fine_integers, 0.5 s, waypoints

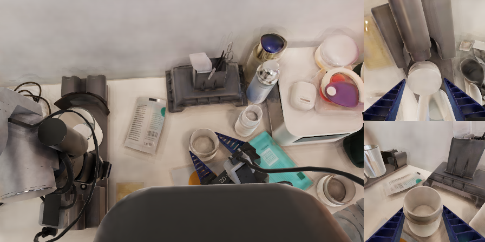R 279 -56 48, 74 61 -28, 63 -78 -1, 62. L 236 194 40, 0 0 -100, 21 98 0, 72. Camera 134 -5 741, 27 -1 -96, -3 -100 0
27855,-5582,4753,-21090,-7414,-15709,6178,23641,19381,3982,-3241,-31195,-65,7201

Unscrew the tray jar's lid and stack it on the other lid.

28829,-5797,3513,-21086,-7396,-15765,4629,23394,19310,5158,-3291,-31266,-87,7184
